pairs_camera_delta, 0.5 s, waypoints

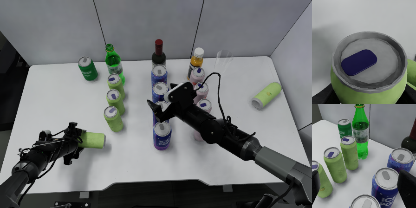R 20 -27 687, -60 -43 67, 77 -55 33, 88. L -278 131 808, 19 -5 98, 18 -98 -8, 57. Camera 870, 0 -46 -89

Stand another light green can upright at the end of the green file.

R: position x=+81 y=+6 z=+45 rotation rx=-16.0 ry=+3.4 rz=+12.1 grip=+1 | L: position x=+21 y=-15 z=-12 rotation rx=+11.8 ry=-6.8 rz=+13.9 grip=-15
